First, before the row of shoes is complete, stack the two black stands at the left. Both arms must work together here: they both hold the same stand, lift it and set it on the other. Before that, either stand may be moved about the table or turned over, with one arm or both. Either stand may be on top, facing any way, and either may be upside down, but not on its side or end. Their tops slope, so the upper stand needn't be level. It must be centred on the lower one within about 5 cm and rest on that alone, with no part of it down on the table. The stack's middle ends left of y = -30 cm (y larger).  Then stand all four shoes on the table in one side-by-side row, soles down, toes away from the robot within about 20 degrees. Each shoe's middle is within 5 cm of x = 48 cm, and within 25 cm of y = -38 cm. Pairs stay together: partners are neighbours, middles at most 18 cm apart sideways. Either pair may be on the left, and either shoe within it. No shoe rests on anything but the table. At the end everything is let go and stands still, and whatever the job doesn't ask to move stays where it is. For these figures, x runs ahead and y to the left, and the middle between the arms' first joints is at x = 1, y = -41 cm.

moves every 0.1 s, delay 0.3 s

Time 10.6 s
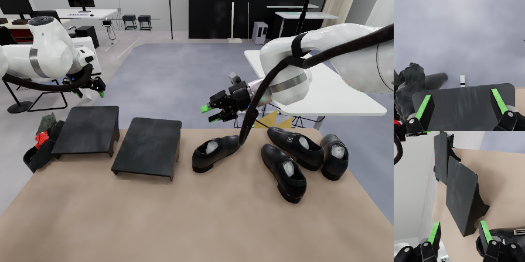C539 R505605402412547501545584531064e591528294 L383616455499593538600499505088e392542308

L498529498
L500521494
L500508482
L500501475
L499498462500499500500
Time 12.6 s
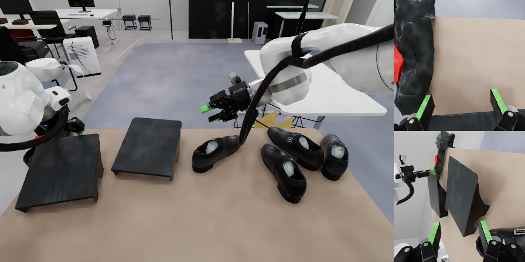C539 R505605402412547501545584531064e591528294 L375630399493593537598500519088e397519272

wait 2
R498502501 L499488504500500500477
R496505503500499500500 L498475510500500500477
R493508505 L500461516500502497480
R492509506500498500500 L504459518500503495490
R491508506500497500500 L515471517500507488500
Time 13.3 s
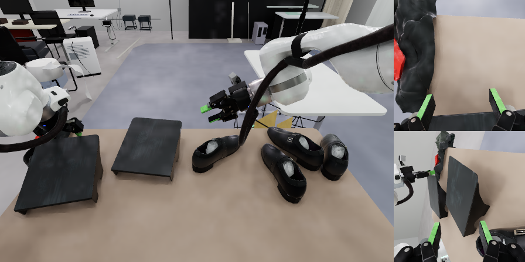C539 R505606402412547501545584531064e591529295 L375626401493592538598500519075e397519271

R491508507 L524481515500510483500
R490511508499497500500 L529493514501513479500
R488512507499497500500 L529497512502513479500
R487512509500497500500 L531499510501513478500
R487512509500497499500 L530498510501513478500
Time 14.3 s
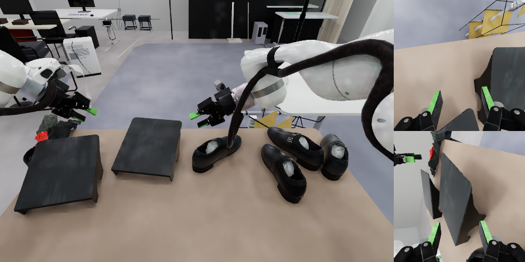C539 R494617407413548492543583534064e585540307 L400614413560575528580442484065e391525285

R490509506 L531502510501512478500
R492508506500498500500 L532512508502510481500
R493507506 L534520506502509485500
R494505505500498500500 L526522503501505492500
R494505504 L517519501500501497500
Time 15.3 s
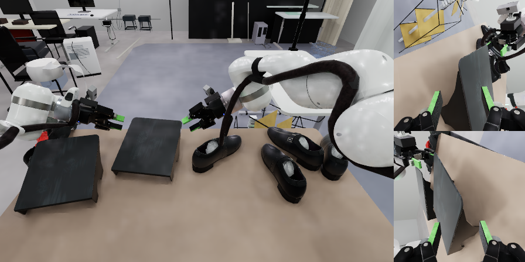C539 R487625411414549486541583536064e581550315 L424625417592539509540415466065e383542306

L500498500
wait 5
R492504499 L508503501
R485508497 L515506502
R480512497 L520508504
R481511497 L518509505
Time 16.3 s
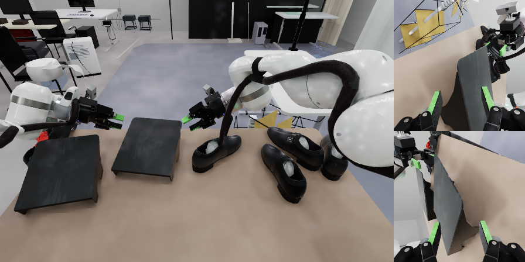C539 R487625412414549486541584536064e581551315 L425625417592539509540415466065e383542306

R483508498 L515508504
R484508498 L515508503
R491504499 L510504502
R497501500 L503501502
R501498501 L498500501
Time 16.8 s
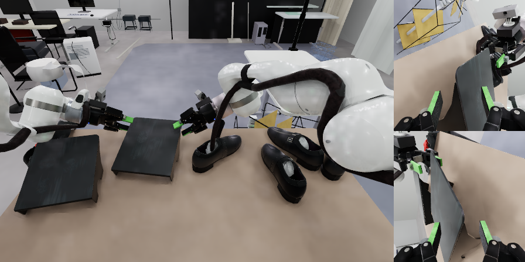C539 R477630410414549486542583536064e578554316 L434629418592539509540415466065e385542307

hold
hold
hold
R500499499501499500460 L500500501501500500460
R500499499501499500460 L500500501501500500460
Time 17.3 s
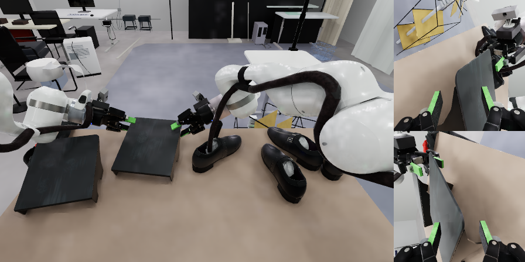C539 R477631410414549486542583536064e577555316 L435629418592539510540415466065e386543308

R501500500500500500460 L500500501500500500460
R501500500500500500460 L500500500500500500460
R500500500500500500460 L500500500500500500460
R500499500500500500466 L500499500500500500467
R500500500500500500467 L501499500500500500470
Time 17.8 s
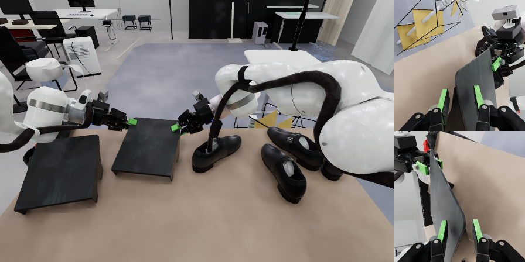C539 R477631410414549486541583537034e577555316 L435629418592539510540415466033e386543308

R500500500500500500467 L501499500500500500470
R500489500500500500467 L501488500500500500470
R500479500 L501478500
R500467499 L501466499
R499464499 L500464499
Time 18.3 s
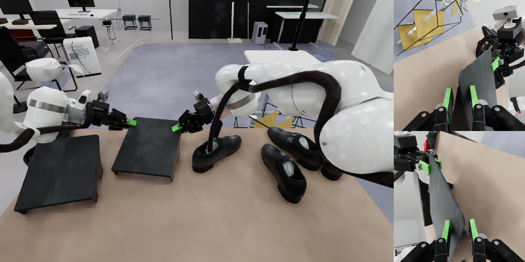C539 R477630410414549486541583537032e577553315 L435628419592539510540415465030e386542307

R499470499 L500470499
R500477500 L501476500
R500490500 L501490500
R500498500 L501497500
hold
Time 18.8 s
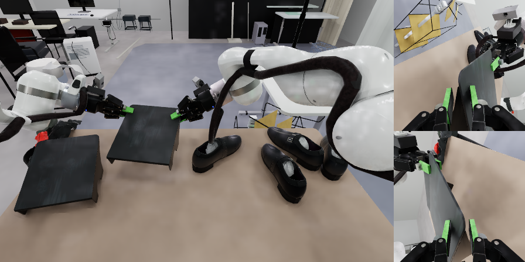C539 R477613410414549486541583537032e578549313 L435612419592539510540415465030e387537303

hold
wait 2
R491490497 L492489497
R483479494 L484479494
R468469486501501500490 L469468488501502500490
R460469481502503501490 L462466484502503501490
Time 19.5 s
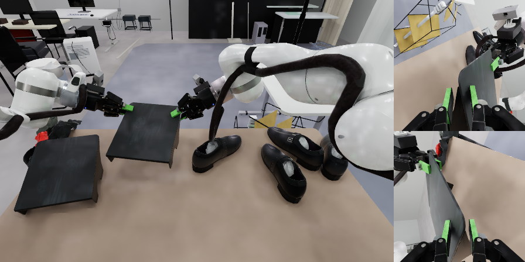C539 R476612410414549486541583537032e578547311 L434611418592539510540415466030e387536301

R453477476504505501490 L456473481503504502490
R452484474504506502490 L455480480503505502490
R452493472505507502490 L455488480504506502490
R451497473505507502490 L455492481505506502490
R450498472506507502490 L455493480505507502490
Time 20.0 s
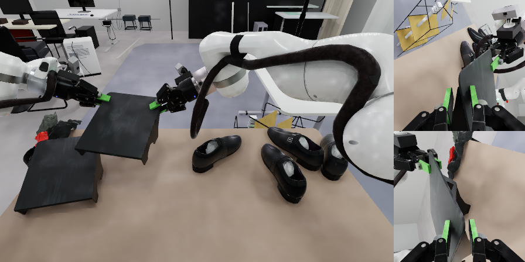C539 R455598399412547492541583539032e572544305 L413595410591541507540418460030e382533295

R450498472505507502490 L455493481505507502490
R450499472505508502490 L455493480505507502490
R450500472506507502490 L455494480505506502490
R456503477505506502490 L460497483504505502490
R462505481504506502490 L466500487503505502490
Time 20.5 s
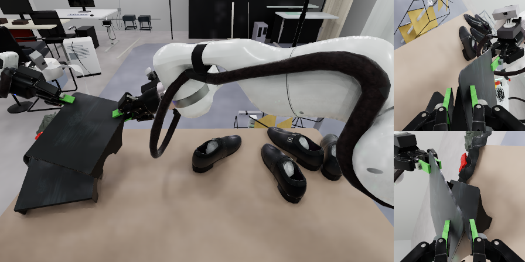C539 R428596383411545507543580541032e563543297 L389591399590544500537423447030e375534294

R477514490503504502490 L480510493502503501490
R487519495 L489517496
R497524501 L498524500
R500525502 L501525501
R501520501 L501520500
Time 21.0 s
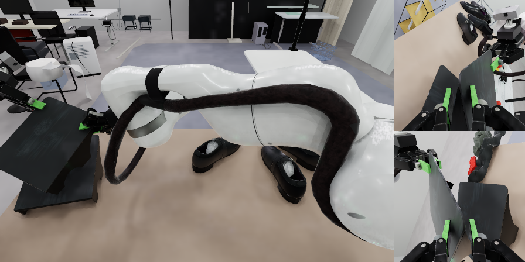C539 R411601374411541517545579543032e554549294 L373594392589546496535427441030e369538295

R500513501 L501513500
R500504501 L500504500
R500502501
R500502501
R500502501
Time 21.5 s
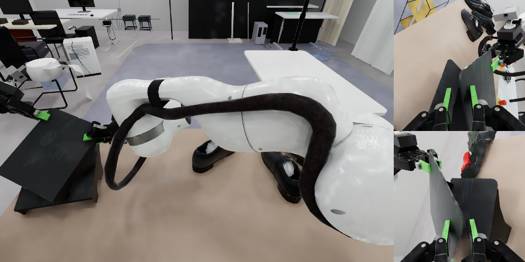C539 R412610374410541517544579543032e552552296 L373602392589546496535427441030e369539296

R500502501
R500502501
hold
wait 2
R500501501500500500540 L501501500501501500540
R500501501500500500540 L501501500501501500540
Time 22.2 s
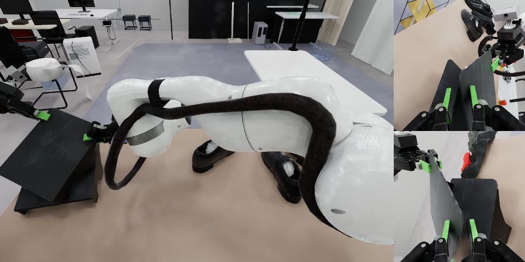C539 R412610374410541517544579543032e552553296 L373602392589546496535427441030e369539296

R500501501500500500540 L501501500500500500540
R500500501500500500540 L498500500500500501540
R512494499500500500539 L486493500500500500540
R525489496500500500530 L476487500500500500531
R543485494499503497522 L462481501500500500522
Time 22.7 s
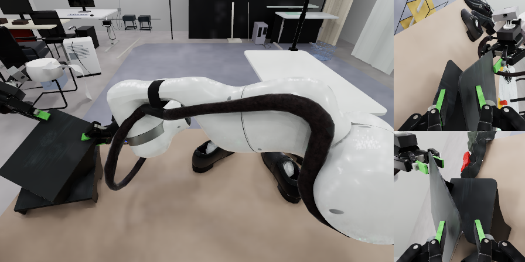C539 R411610374410541517544579543057e554550295 L374603393589546496535428440057e368540297

R551486494497505495513 L458479501500501500513
R550498498493511490505 L465481502
R546506504491515487500 L473486502
R538511506491515486500 L488493503
R522506501494509491500 L497496502
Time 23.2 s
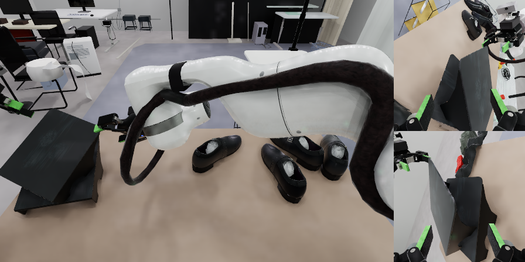C539 R431604374415548523553578534087e563539291 L357594393589546496535428440088e361546299

R523506505494509492500
R518505505495508494500
R525507503495510491500
R517503501496507494500
R528506505493511490500
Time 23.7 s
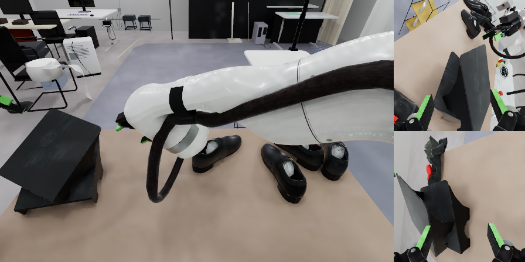C539 R445609377431565532571570512087e565532282 L354592393589546495534428440088e357552301

R535508508491515488500
R544510509490518484500
R542509507490518485500
R540509509490517485500
R541509510491517485500
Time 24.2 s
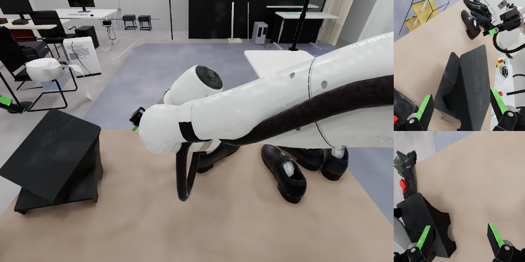C539 R460612380452580536582556487087e566530276 L354592393589546496534428440088e357552301

R539508510491517486500
R540509509491517486500
R543509510490517485500
R547509511490518486500
R549509512490517486500
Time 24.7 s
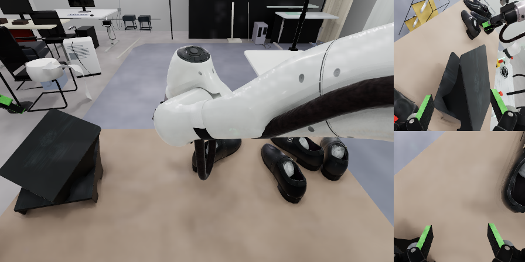C539 R481617384485594530583529453087e564530275 L354592393589546496534428440088e357552301

R552510513492514488500
R552510513494512490500
R541508509497507495500
R530506506498502498500
R513502501
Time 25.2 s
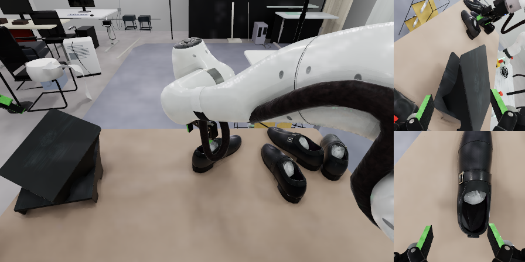C539 R507623390514598515570502428087e561534280 L354592393589546496534428440088e357552301

R506501500
hold
hold
R502500500
R502500500
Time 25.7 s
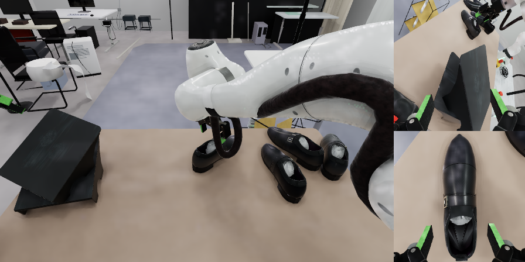C539 R514624392515598514569499427087e563533281 L354592393589546496534428440088e357552301

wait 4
R503511501500501500500
R505523502
R504532504501501500500
R502533505
R502528504500502501500
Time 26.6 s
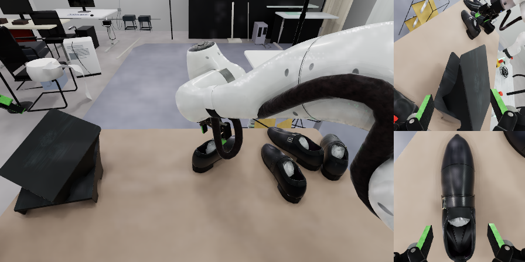C539 R516628392516598513568499426087e562534282 L354592393589546496534428440088e357552301

R503527504
R501515503
R499505501
R498498500
hold
